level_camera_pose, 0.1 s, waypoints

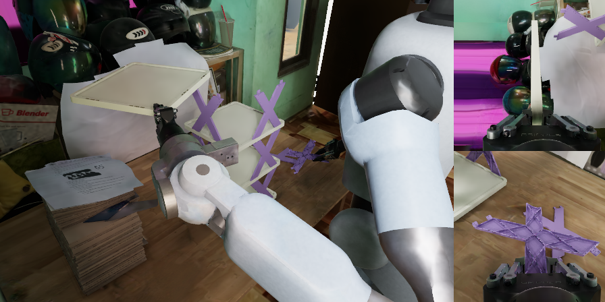R 382 786 1146, -64 68 37, 27 -25 93, 31. L -153 304 631, -39 0 92, 0 100 0, 15. Camera 893, 0 55 84, 100 0 0
R596696536436568537527475593031 L462576408461500592500600500015

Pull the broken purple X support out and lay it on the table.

R598704536434569530526484595000 L462576408462501593500600499000
